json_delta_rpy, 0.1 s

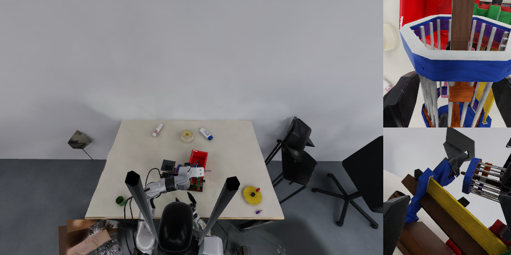R 236 14 116, 72 54 44, 21 -77 60, 82. L 356 -20 202, 49 -10 -87, -87 -8 -48, 67. Camera -49 -47 1061, 65 3 -76, 6 -100 1

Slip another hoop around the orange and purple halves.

{"right": {"grip": 0.99}, "left": {"position": {"x": 0.2, "y": 0.4, "z": -1.4}, "rotation": {"roll": 0.3, "pitch": -0.2, "yaw": 0.1}, "grip": 0.33}}
